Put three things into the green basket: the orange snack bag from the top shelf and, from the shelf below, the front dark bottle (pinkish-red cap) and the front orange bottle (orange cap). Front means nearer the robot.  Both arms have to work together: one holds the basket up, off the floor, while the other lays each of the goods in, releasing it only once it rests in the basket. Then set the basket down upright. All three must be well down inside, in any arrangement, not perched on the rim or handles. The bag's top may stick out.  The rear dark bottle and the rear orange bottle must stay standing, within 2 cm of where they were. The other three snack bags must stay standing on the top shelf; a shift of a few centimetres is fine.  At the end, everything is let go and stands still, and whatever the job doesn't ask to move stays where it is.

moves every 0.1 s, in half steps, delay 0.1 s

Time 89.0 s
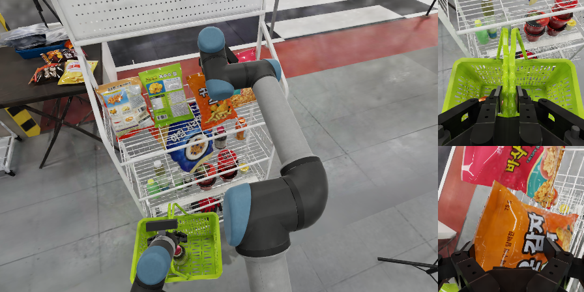C549 R495646456499585552559542431085 L458720334495581558600499509019

R505498482489512512500
R504500484492512512500
R504498484492510512500
R503500486493510510500
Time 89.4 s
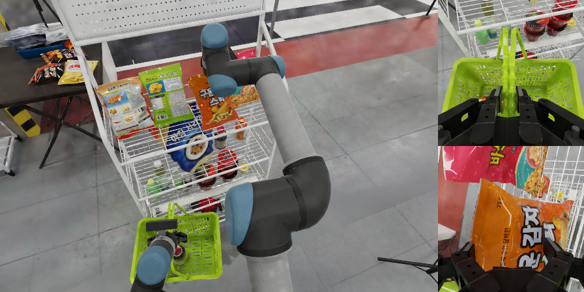C549 R494646453496588546550542424085 L458720334495581558600499509019

R505498487491508509500
R504498488492508507500
R505502491494508508500
R504504493495506504500
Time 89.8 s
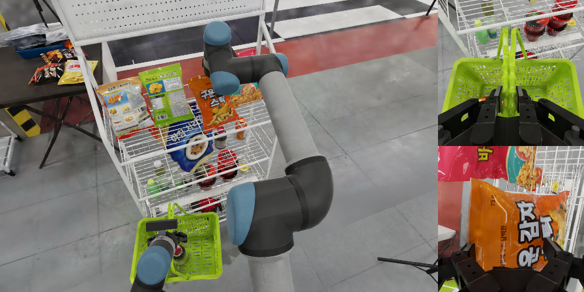C549 R494646451493590542544541420085 L458720334495581558600499509019

R504500493495506504500
R504496493495504504500
R503498495497504505500
R505500496497504505500
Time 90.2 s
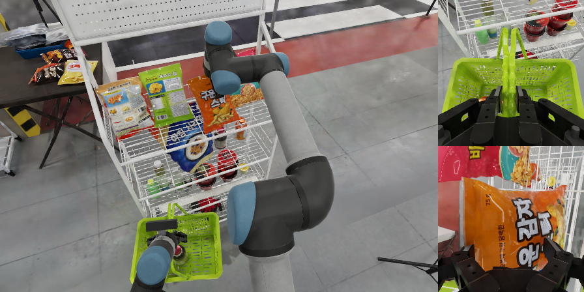C549 R494647449492591540540540417085 L458720334495581558600499509019

R504498493497504505500
R504496493495504504500
R504494493496504503500
R505494496498506504500
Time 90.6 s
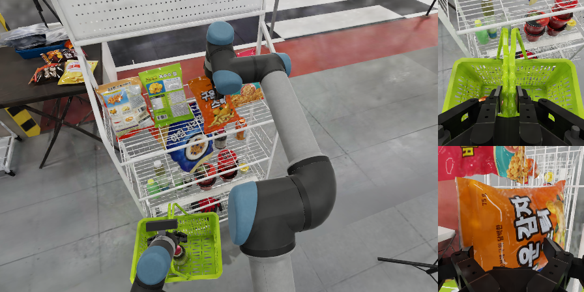C549 R494647448490592538537539416085 L458720334495581558600499509019

R505500496498506504500
R503498495497504505500
R504496493495504504500
R504496493495504504500
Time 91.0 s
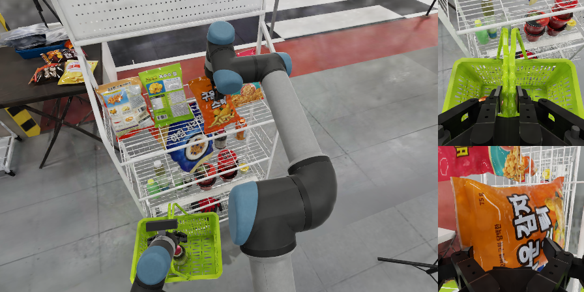C549 R494648447489592536534538414085 L458720334495581558600499509019

R505494496
R504496497
R505494498
R505494498
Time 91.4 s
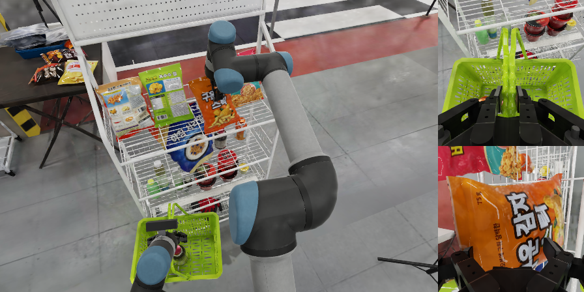C549 R494648446488593535532537413085 L458720334495581558600499509019

R504494500
R504494500
R504494500
R504494500
R504494500
R504492500
R503492499
R502494501
R502496501
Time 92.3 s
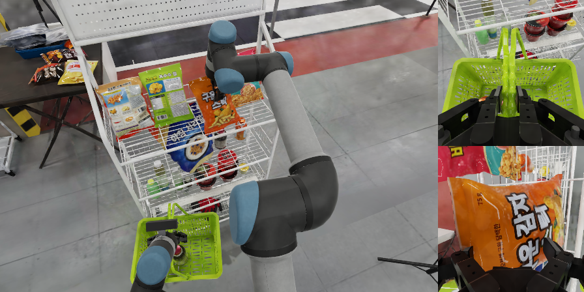C549 R494648446488593535532537413085 L458720334495581558600499509019

R502496501
hold
hold
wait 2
R501500498499502502460
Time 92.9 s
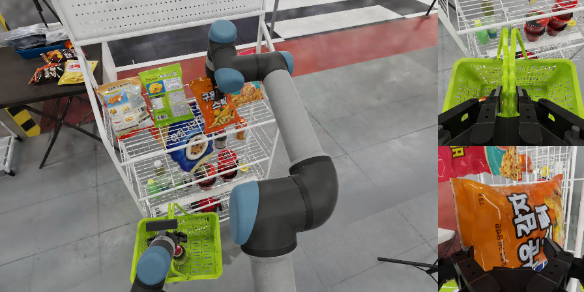C549 R494647446488593535532537413085 L458720334495581558600499509019

R501500498499502502460
R501500498500500500460
R502498501500500500460
R502500501500500500460
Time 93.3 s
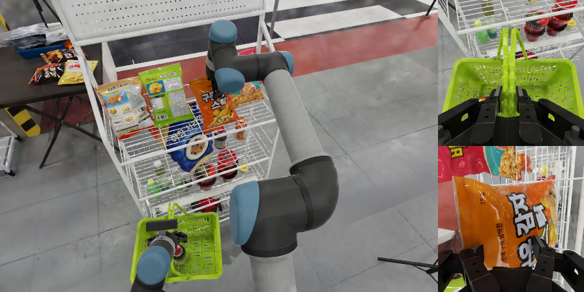C549 R494647446488593535531537412055 L458720334495581558600499509019

R500502500500500500460
R500508500500500500460
R500508500500500500460
R500508500498500499460
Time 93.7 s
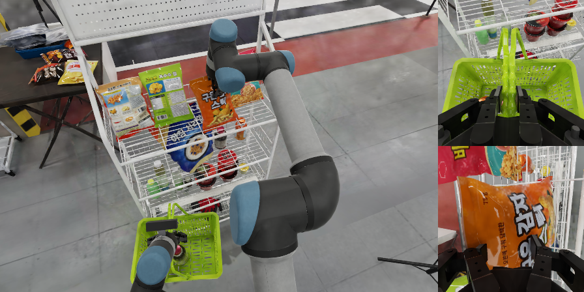C549 R494646446487593536531538413048 L458720334495581558600499509019

R500508500
R500510500
R497512501498500499460
R497512501498500499460
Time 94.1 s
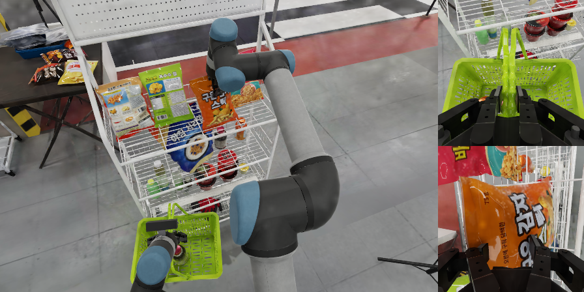C549 R495646446488593536531538413046 L458720334495581558600499509019

R498512499498500499460
R498514499
R498514499
R497514501
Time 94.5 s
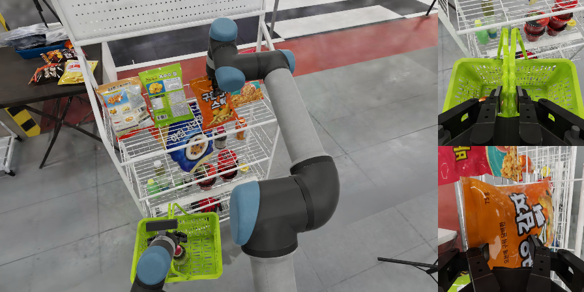C549 R495645446488593536531538413045 L458720334495581558600499509019

R497514501
R503504490
R505492480
R511472465
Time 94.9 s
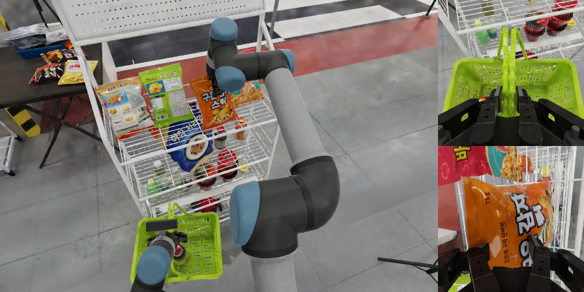C549 R495644445488593536531538413043 L458720334495581558600499509019

R515462456498498499460
R522450444498496499463
R525446438498494499470
R530438423496484498473
